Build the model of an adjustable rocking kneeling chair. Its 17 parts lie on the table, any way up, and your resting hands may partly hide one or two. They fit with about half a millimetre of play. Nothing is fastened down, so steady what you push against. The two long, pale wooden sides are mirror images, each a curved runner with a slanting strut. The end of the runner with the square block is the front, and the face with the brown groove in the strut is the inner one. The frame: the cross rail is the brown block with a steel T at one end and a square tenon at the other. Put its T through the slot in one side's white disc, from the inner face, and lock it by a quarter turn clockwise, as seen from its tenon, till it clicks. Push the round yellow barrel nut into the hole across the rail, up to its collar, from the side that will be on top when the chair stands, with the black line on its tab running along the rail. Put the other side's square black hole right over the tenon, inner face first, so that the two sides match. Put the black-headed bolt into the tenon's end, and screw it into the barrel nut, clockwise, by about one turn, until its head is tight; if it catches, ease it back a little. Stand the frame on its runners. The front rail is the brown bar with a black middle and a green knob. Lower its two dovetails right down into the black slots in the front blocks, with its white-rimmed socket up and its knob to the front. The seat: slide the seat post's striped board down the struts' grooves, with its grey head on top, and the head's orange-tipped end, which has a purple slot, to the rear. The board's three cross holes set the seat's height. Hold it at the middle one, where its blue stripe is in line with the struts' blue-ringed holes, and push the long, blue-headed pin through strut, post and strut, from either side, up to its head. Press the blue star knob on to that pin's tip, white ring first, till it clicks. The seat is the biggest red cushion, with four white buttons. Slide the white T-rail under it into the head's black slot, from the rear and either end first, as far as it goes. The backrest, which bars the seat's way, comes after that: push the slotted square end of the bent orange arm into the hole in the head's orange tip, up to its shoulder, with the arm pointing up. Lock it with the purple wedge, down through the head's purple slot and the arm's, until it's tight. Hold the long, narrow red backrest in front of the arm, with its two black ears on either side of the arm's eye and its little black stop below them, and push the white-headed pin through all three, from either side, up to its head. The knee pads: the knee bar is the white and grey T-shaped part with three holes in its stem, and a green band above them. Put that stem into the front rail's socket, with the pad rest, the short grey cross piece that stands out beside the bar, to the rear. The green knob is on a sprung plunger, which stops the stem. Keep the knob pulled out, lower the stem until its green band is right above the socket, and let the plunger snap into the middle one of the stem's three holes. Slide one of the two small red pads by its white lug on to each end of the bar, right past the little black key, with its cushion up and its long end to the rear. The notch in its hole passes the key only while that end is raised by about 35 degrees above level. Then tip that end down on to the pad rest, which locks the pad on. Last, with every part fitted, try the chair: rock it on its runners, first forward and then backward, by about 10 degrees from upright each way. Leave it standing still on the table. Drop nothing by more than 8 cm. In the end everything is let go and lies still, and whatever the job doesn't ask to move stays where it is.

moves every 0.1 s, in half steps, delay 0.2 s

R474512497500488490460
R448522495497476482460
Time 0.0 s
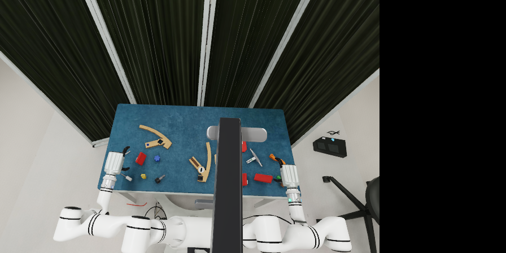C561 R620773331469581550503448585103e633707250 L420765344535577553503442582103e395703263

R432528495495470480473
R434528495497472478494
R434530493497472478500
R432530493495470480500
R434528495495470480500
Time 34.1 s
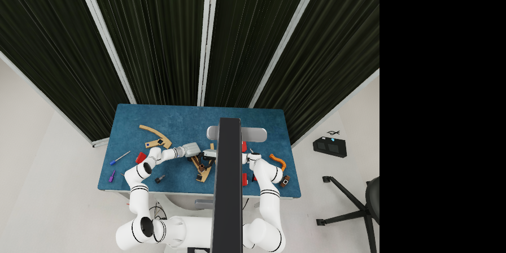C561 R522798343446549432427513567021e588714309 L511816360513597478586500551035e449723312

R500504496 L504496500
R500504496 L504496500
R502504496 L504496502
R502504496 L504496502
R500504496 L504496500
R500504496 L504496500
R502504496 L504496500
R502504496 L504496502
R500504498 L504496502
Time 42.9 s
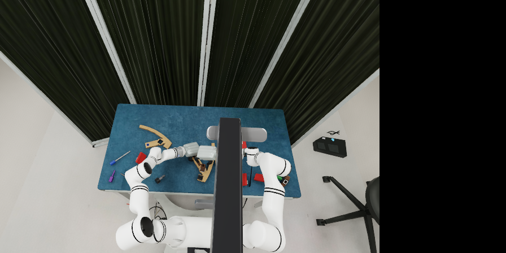C561 R523790345493596473403499525043e588694310 L512815361515596478586499551035e449723312

L494504500
L494504502
L494504502
L494504504
L494504504
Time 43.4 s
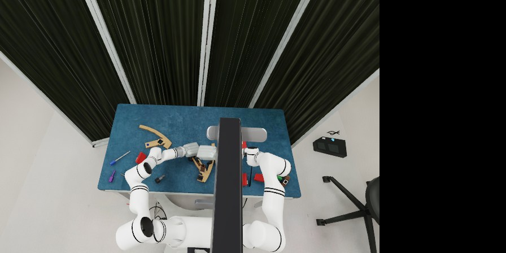C561 R523790345492596473403499525043e588694310 L512815360514596477586499550035e449723312

L494504502
L494504500
L494504500
L494502502
L494502502
L494504502
L494504502
L494504502
L496504502
L496504502
L494504502
R504512494500498498500 L494502502
R506522490498496498500 L496502500
R507526488 L496504502
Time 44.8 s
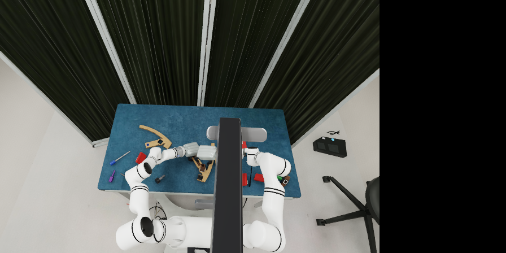C561 R522790345493596473403499524043e588695310 L512815360514596477586499551035e449723312

R508516492498498498500 L494504504
R506512492 L494504502
R502514496 L496504500
R502518494 L496504500
R502518494 L494504500
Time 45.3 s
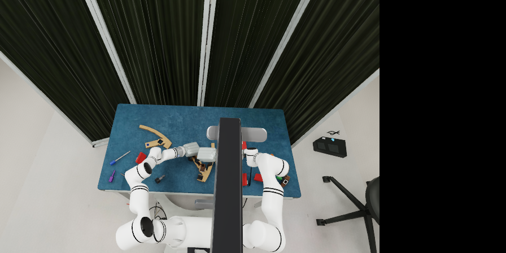C561 R523794343494596472403501522043e587697311 L512815360514596477586499551035e449723312

R502516494 L494504500
R502512496 L494504502
R502506500 L494502502
L494504502
R502502500500500500460 L494504500
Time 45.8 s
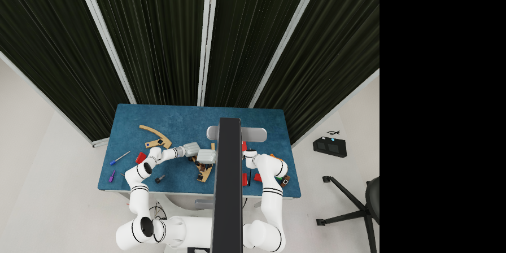C561 R523797342494596472403501522043e587700311 L512815360515596477586499551035e449723312

R502502498500500500460 L494504500
R502500498500500500479 L496504502
R504502498500500500486 L496502502
R504502498500500500486 L496502502
R504502498500500500486 L496502502
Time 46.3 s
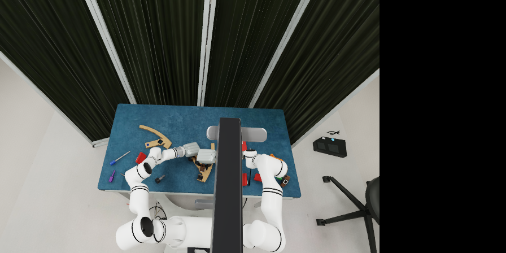C561 R523797343494596472402501522021e587700311 L512816360514596477586499551035e449723312

L496502502
L496502502
L496502502
L496502502
L496502502
L496502502
L496502502
L496502504
L496502504
L496502502
L494502502
L494502502
L494502502
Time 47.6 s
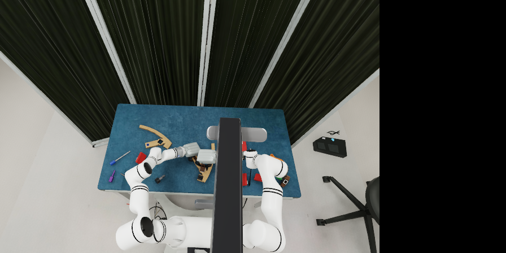C561 R523797342494596472402500522021e588700311 L512816360514596477586499550035e449723312

L494502502
L494502504
L494502504
L494502502
L494502502
L494502504
L494502504
L496502504
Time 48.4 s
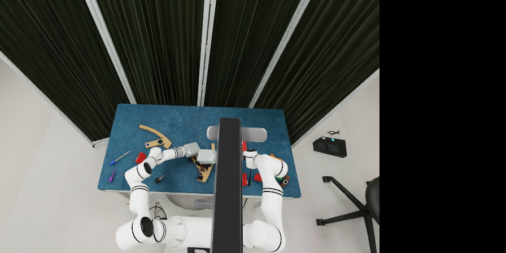C561 R523797342494596472402500522021e588700311 L512816360514596477586499550035e449723312

L496502504
L494502504
L494502502
L494502502
R500502500500514498490 L494502504
R500502500500528498490 L494502504
R502502500498534500490 L496502502
R504502500496534500490
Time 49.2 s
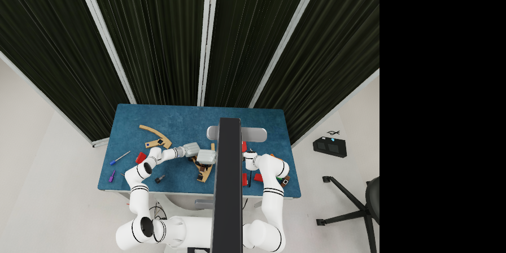C561 R523798342492596474405501530021e590700310 L512816360514596477586499550035e449723312

R504500502496524500490
R504498504496512502490
R502498504 L496500502
R502498504 L496500502
R502498504 L496500502
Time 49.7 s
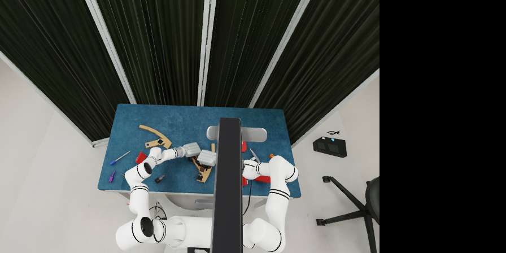C561 R523798342488596474410501543021e597700307 L512816360514596477587499550035e449723312

R502498504 L496500502
R502500504 L496500502
R500500504 L496502502
R500500504 L498502502
R500500504 L498502502
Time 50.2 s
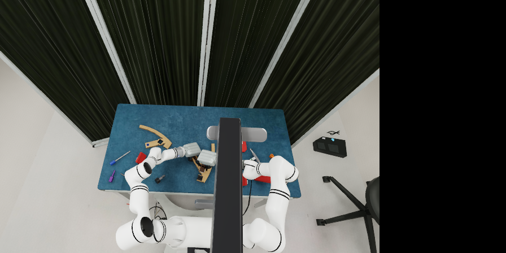C561 R523798342488596474410500544021e597700307 L512816360514596477586499550035e449723312

L496502502
L496502502
L496502502
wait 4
L498502500500500502534
L498502500500500502534
L498502500500500502523
R494494498 L502500498500502500506
R494494498 L504500498
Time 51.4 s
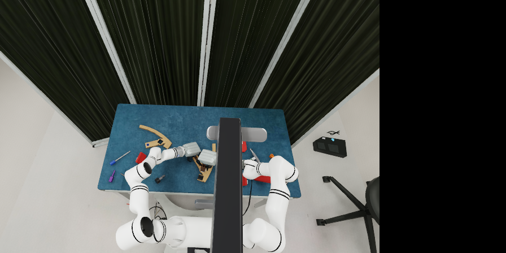C561 R524799343489596474411502545021e597700307 L511816361513597478586500551055e449723312

R496496498 L504500496
R494496498 L506500492
R494494498 L504500494
R494494498
R494496498 L504500498
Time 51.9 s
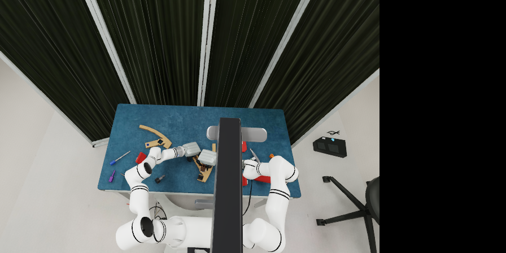C561 R524799342489596474411502545021e597700307 L511816361514596477586500551055e449722312

R494496498 L504500494
R494496498 L500478500
R494496498 L498454506
R496496498 L486436509506498498476
R496496498 L476432501510496494476
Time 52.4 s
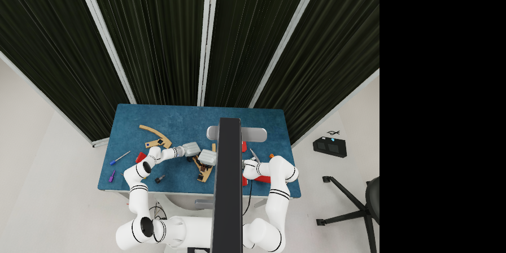C561 R524798342489596474410501545021e597700307 L510810361514597478586499551053e442717311

R496496500 L457426484513492487489
R496498500 L443422475519488485500
R496498500 L436422465519484481500
R496498500 L432422467519484481500
R496498498 L434434467517484487500
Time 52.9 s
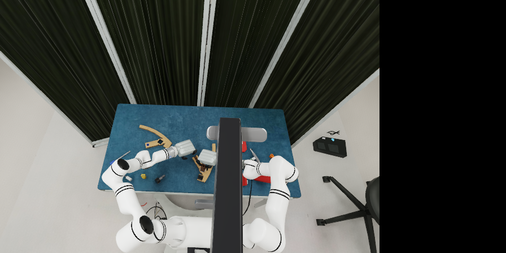C561 R524798343488596474410501545021e597700307 L500794356523597493582484554037e424708306

R496496498 L436446469518482493500
R498498498 L440466469514480501500
L441482471508476508500
L443500471503474516500
L443514473501472520500
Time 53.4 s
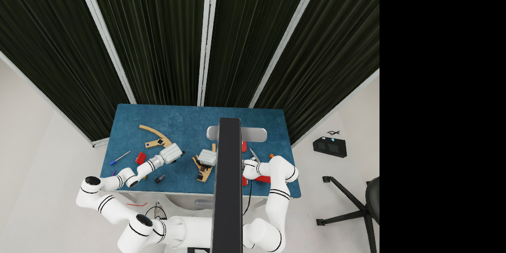C561 R524798342488596474410501544021e597700307 L482783348521597514572475564037e404706285

L445518471499470518500
L447518471497470516500
L449518472497470518500
L445520473499470522500
L447520475501470522500
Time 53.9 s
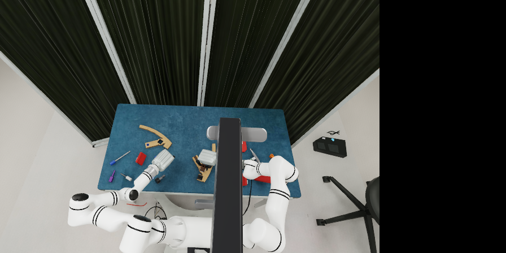C561 R524798342488596474410501544021e597700307 L468787342499598518561486578037e399709274

L449520474503472522500
L447520475503472520500
L447520473501472522500
L447518473501472522500
L451518474503472520500
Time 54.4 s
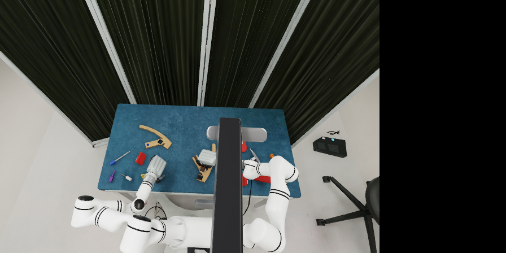C561 R524798342488596474410501544021e597700307 L453792336472595517542496591037e401717273

L469512485503482512500
L477510487502486510500
L471508487503486514500
L471510485501484514500
L482506493502490510500
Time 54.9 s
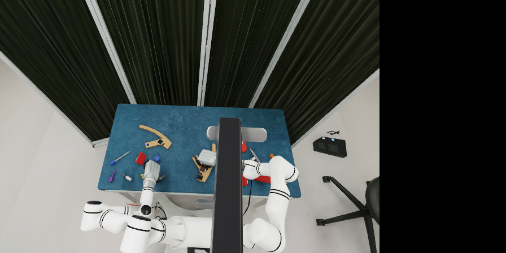C561 R524798342488596474410501544021e597700307 L443796331457589512526499597037e405728271

L488510497502494504500
L490512498
L492510500
L494510502
L494510502500500502500
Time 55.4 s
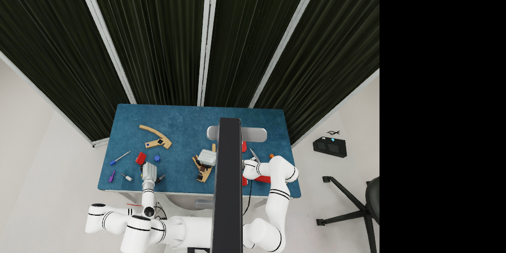C561 R524798342488596474410501544021e597700307 L439799330452587510520500598037e407732269

L492510500
L494510500500498502500
L498504500
hold
hold
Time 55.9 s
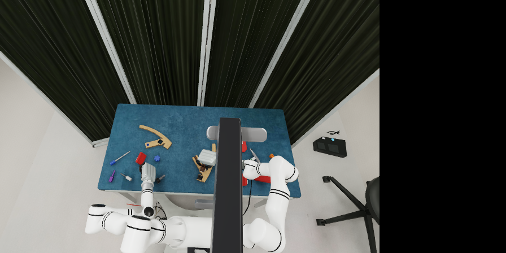C561 R524798342488596474410501544021e597700307 L437802330451587509519500598037e407732269

hold
hold
hold
L494510502
L488520505
L486522503
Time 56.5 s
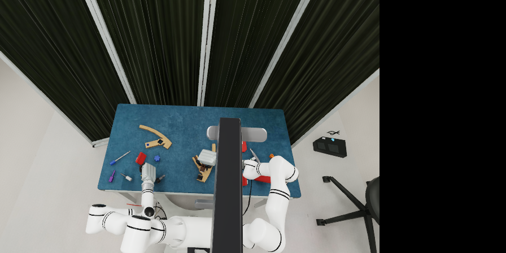C561 R524798342488596474410501544021e597700307 L437802330451587510519500598037e407733269

L492514500
L492512500
L492514500
L492514500
L492514500
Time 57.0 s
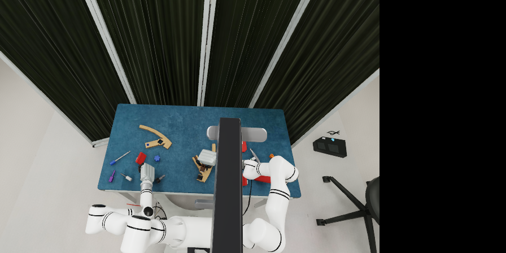C561 R524798342488596474410501544021e597700307 L434806331451587509518500598037e407733268

L494514500
L496512498
L498506498
hold
L500502500500502500464
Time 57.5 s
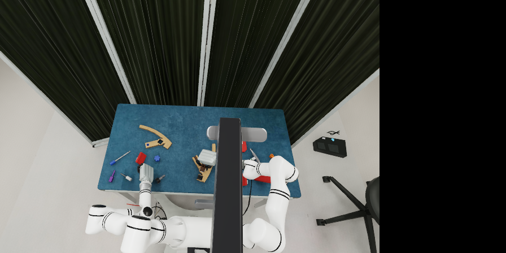C561 R524798342488596474410501544021e597700307 L433809331451587509519500598037e407733268

L500502500500502500464
L500500498500500500491
L500500498500500500494
L500502498500500500494
L500502500500500500494
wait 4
L500470500
L502440500
L517434511496500492494
